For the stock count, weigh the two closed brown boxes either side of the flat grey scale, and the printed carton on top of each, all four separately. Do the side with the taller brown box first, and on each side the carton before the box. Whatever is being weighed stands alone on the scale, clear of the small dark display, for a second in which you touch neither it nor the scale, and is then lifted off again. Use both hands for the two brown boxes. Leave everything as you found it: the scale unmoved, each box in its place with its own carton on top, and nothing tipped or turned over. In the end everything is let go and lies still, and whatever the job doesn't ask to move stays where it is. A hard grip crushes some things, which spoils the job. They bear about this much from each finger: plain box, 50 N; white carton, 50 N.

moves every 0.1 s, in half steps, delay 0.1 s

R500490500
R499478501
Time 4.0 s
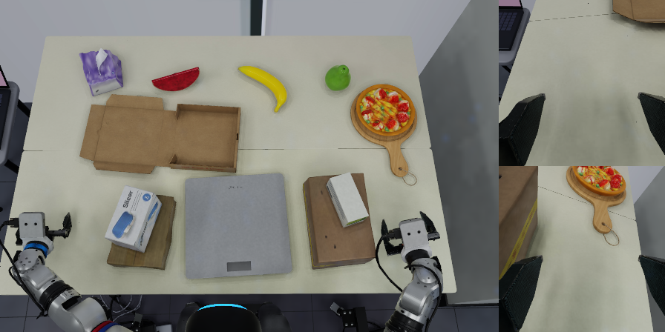C569 R591740311500546589595472515082e567724233 L376754317490553584599511504082e418719254

R496448501501498504500
R493424501503498506500
R486398506504496510500
R477386508506494511500
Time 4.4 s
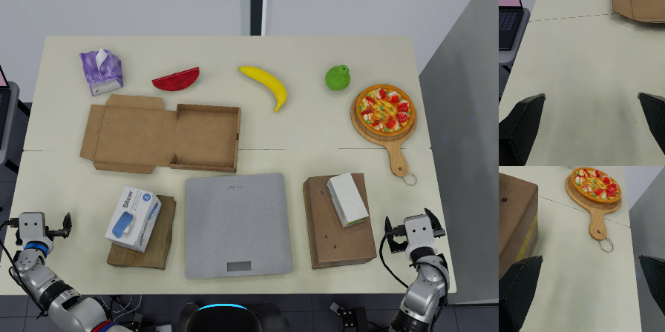C569 R590731311499545589595473515082e569721234 L376754317490553584599511504082e418719254

R460392517507490518500
R445410521508490523500
R431446527507488527500
R425472527506488525500
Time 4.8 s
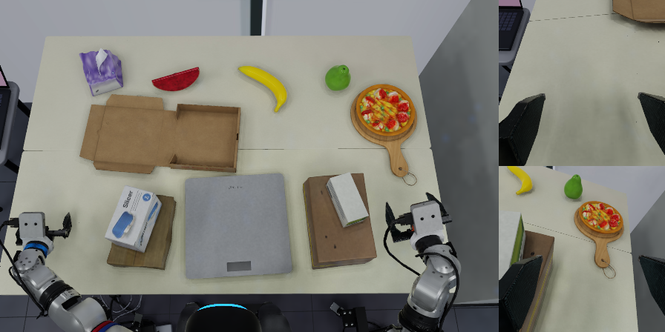C569 R583712315489540591596481520082e571714239 L376754317490553584599511504082e418719254

R428492527504488521500
R428512527503490520500
R431522527504490518500
R435526525503490517500
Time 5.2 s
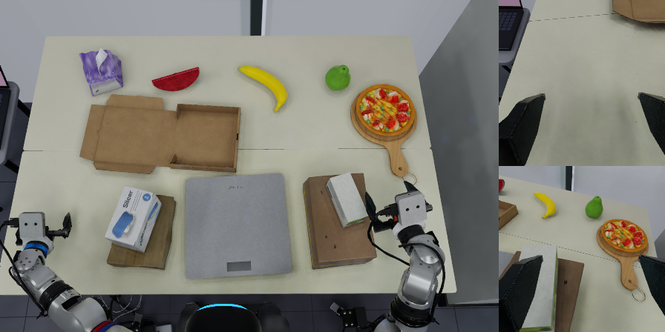C569 R571710320479533592596492525082e570716244 L376754317490553584599511504082e418719254

R456518518501494510500
R466520514501494507500
R472522511500496506500
R469520511501496507500
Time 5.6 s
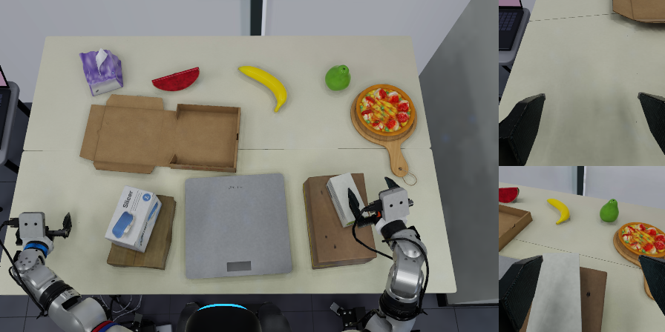C569 R563714323474531591596498528082e568721246 L376754317490553584599511504082e418719254

R473516510501496504500
R477514508501496504500
R484508507
R486510506
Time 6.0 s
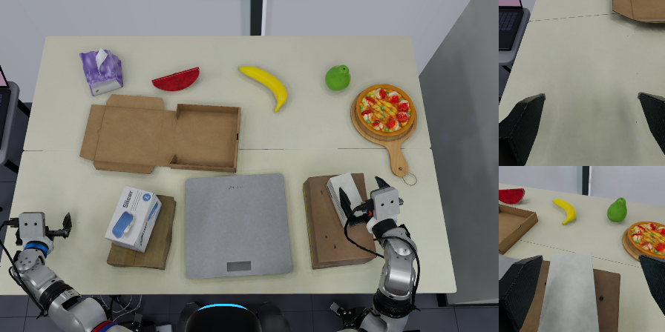C569 R560717324472529591595500530082e566724247 L376754317490553584599511504082e418719254

R489512506501498501500
R489514506
R490514504
R494510503
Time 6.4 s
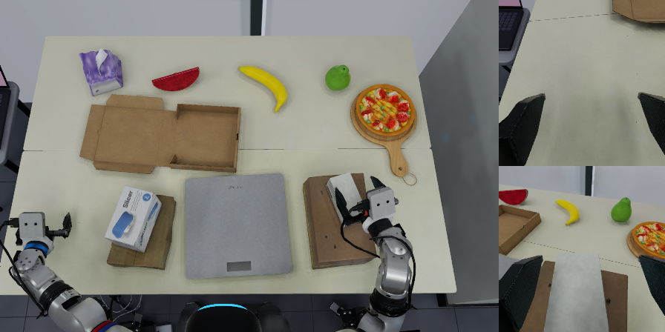C569 R558719325470528591595501531082e565725247 L376754317490553584599511504082e418719254

R496504501
hold
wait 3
R496506490
R496508482
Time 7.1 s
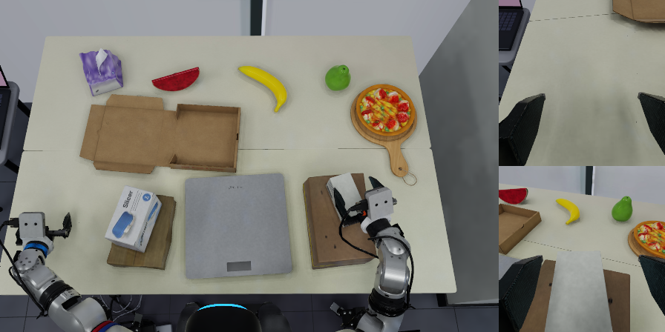C569 R557720325470529591595501531082e565726246 L376754317490553584599511504082e418719254

R496510473
R496508470
R496520479
R497528489
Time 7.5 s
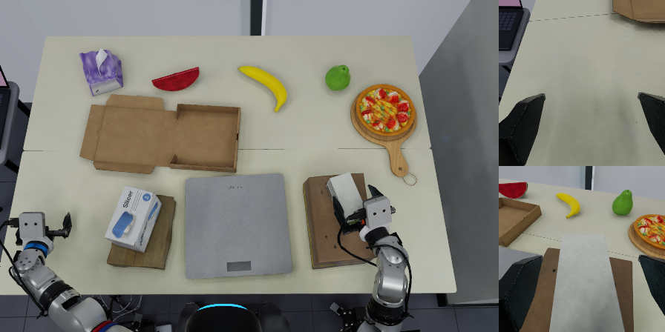C569 R557723320471530591595501530082e564728243 L376754317490553584599511504082e418719254

R497520497
R499520499
R499522499
R499524499
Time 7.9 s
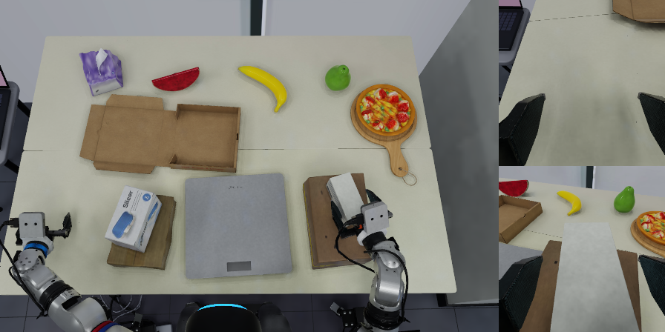C569 R557727319471528591595501530082e563731240 L376754317490553584599511504082e418719254

R500522500
R500520500
R500518500
R499516499
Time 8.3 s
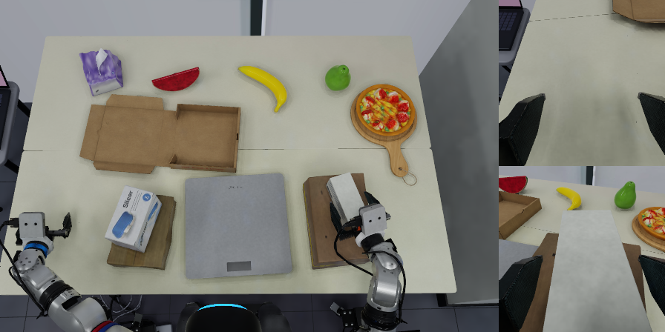C569 R557730319471528591595501530082e562732239 L376754317490553584599511504082e418719254

R499516499
R499512499500500503460
R500506500500500503460
R500504500500498500472
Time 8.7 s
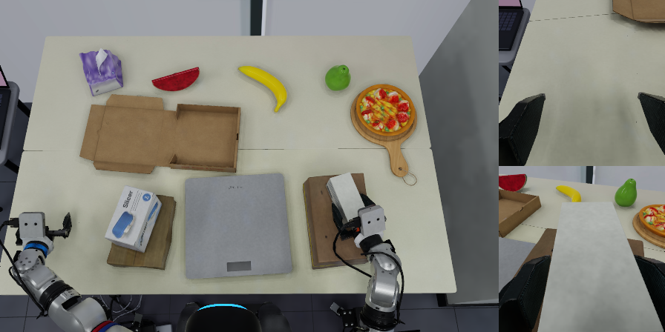C569 R557732319471528591595501530059e561733238 L376754317490553584599511504082e418719254

R501504499500498500491
R500502497500500500491
R500502497497500500491
hold
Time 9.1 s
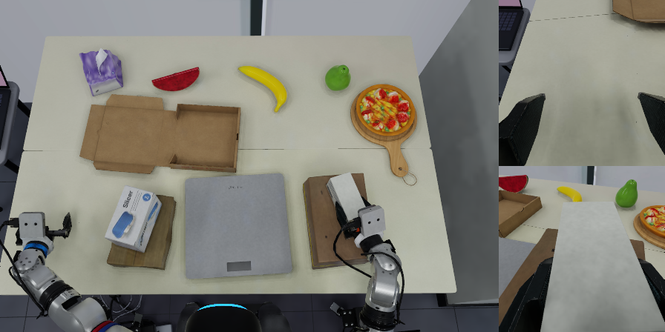C569 R557732319470527591595501531050e561733238 L376754317490553584599511504082e418719254

hold
hold
hold
R500494500
R500486500
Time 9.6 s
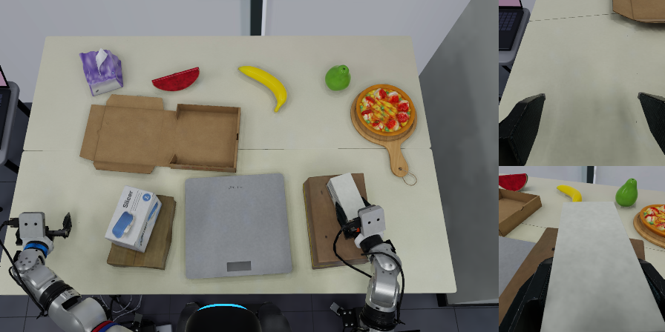C569 R557732319470528591595501531050e561733238 L376754317490553584599511504082e418719254

R483466503501496501490
R469448506503494500490
R443440508506490500490
R431448507503488500490
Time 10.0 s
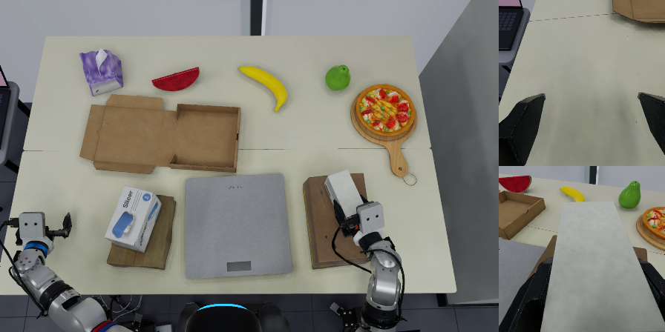C569 R554727320469529590595501532050e562732241 L376754317490553584599511504082e418719254

R429460506501488501490
R424476503501490501490
R418488503501492501490
R408494501501492501490
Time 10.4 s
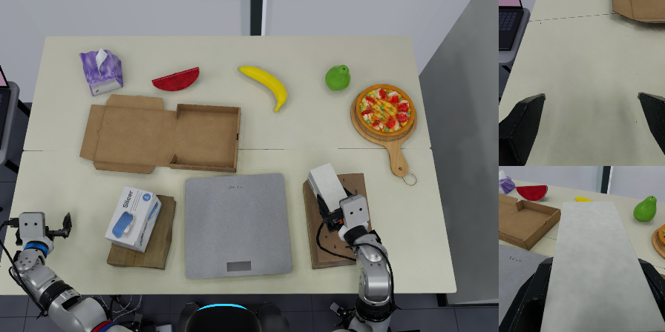C569 R542721321464529589593501537050e561731248 L376754317490553584599511504082e418719254

R435494500
R438506494501498499490
R434516493501504499490
R415520491503504500490
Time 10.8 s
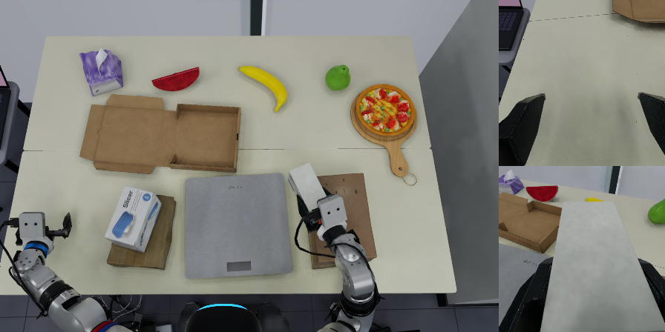C569 R531722321464529589593502537050e555735252 L376754317490553584599511504082e418719254

R419530490501508499490e455532497
R428540487503510497490e465530476
R425546484504510501490
R441524491506506503490
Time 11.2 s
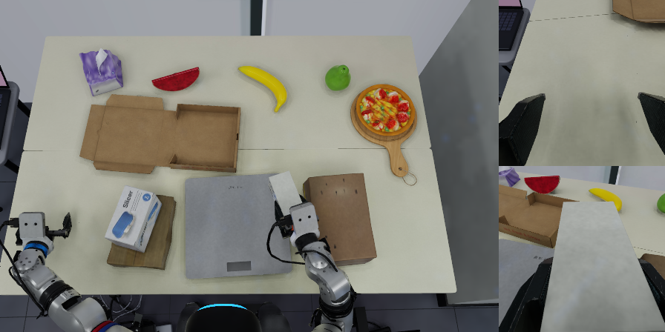C569 R519730318470532590595501531050e547741251 L376754317490553584599511504082e418719254

R451524493507510501490
R449534489507512501490
R438548483507514501490
R449528491508510503490
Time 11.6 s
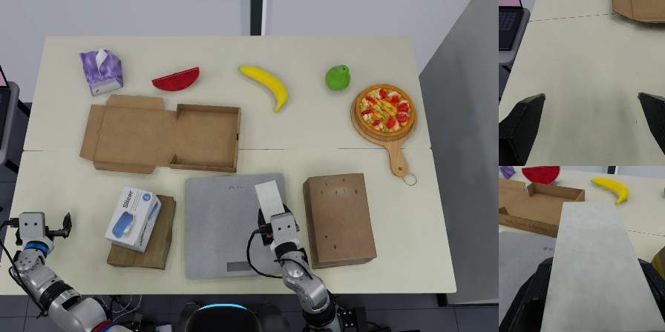C569 R512739316477532592597500524050e541745245 L376754317490553584599511504082e418719254

R452528491508508503490
R458532491507510504490e486506477
R456538490506510503490
R460524491507506504490
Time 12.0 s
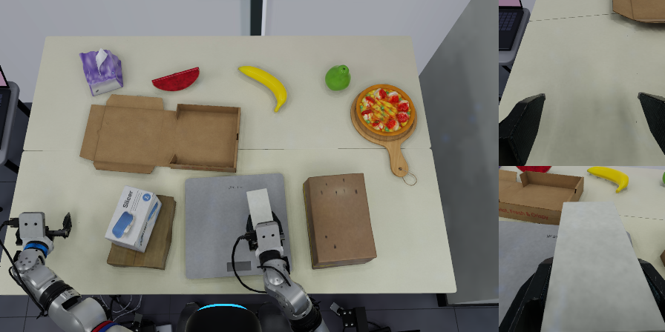C569 R506747314485532594599499516050e538747239 L376754317490553584599511504082e418719254

R470520493507504504490
R475516494507502504490
R477512497506500506490
R477506497506500506490
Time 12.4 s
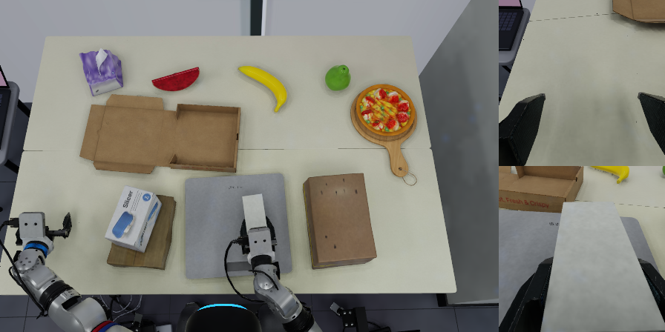C569 R504753313489531594599498512050e537747237 L376754317490553584599511504082e418719254

R479504499506500506490
R480496497506498506490
R483500497504498504490
R484504496
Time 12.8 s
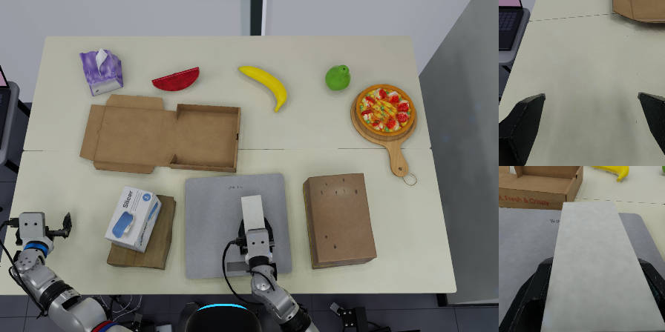C569 R503755313490529595599499511050e536747236 L376754317490553584599511504082e418719254

R484504496503496503533
R484502496501496501533
R484494496503496503523
R484490499504496504505
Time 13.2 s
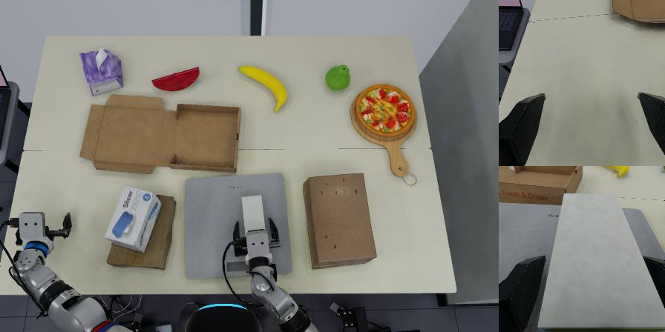C569 R503757313491530595599498511079e536747236 L376754317490553584599511504082e418719254

R484488499504496504500
R484490499
R487490499
R496492499
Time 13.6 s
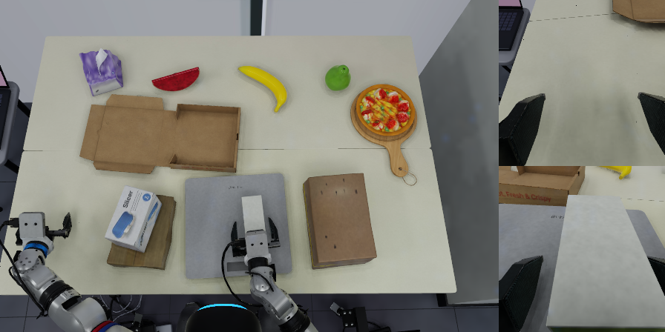C569 R502757313489529595599499512081e536747235 L376754317490553584599511504082e418719254

R503494500
R506496500
R506500500
hold
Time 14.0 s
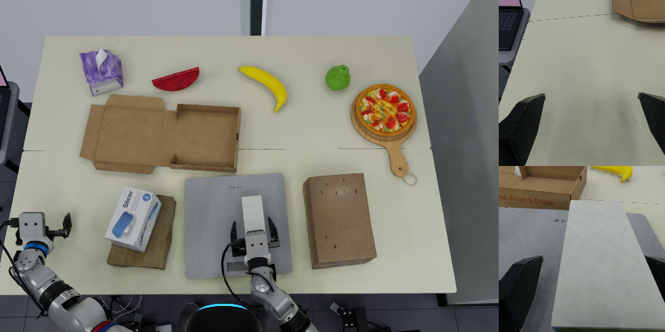C569 R502756313488528595599499512081e536747235 L376754317490553584599511504082e418719254

hold
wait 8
R500498500499500501460
R499498501499500501460
R500500500499500499472
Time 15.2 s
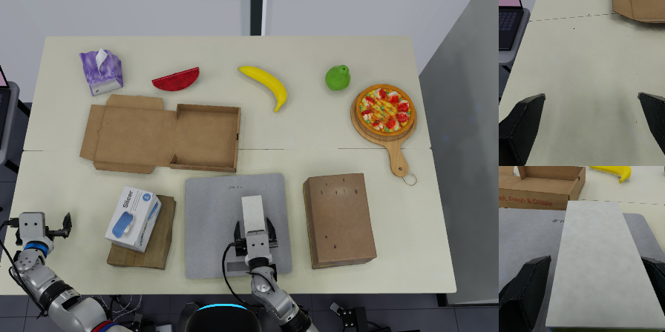C569 R502755313489528595599499512059e536747235 L376754317490553584599511504082e418719254

R497500500499500499490
R497500500499500499491
R497500500500500500491
R499494499
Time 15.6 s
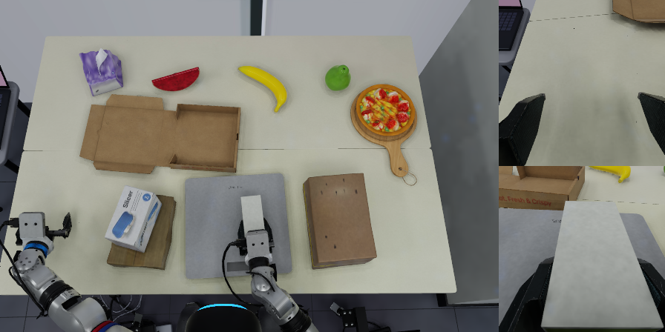C569 R502755313489528595599499512050e536747236 L376754317490553584599511504082e418719254

R500488500
R507464504
R517442511501498501490
R537416520501496501490
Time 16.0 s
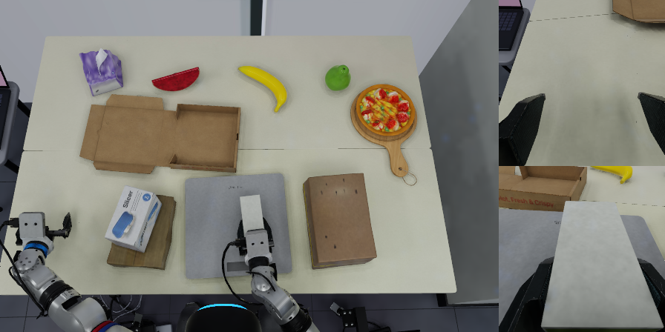C569 R502752313488529595599499513050e536747237 L376754317490553584599511504082e418719254

R552406524500492500490
R568400528500490500490
R576400531500490500490
R586408533499490501490
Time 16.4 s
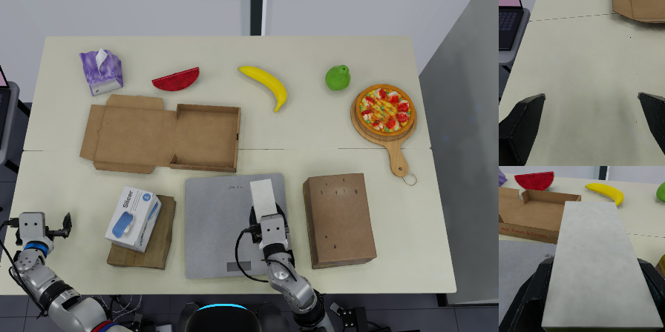C569 R510736318483528595598499518050e539745247 L376754317490553584599511504082e418719254

R592414533497490500490
R592440530496492501490
R588458528496496504490e585444509
R579470526497496506490e585448486
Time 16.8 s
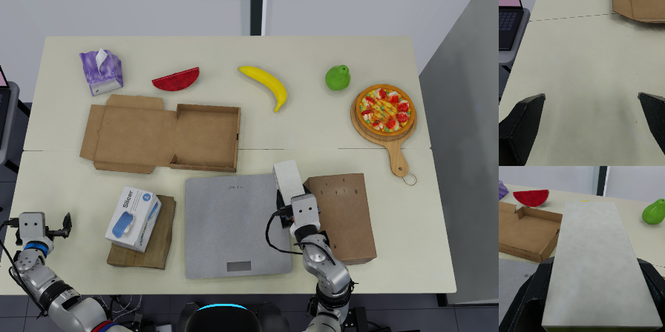C569 R525722324477529593597498525050e547737258 L376754317490553584599512504082e418719254

R575472524501498507490
R579478523503498508490
R590480523504502504490
R569476519508506503490
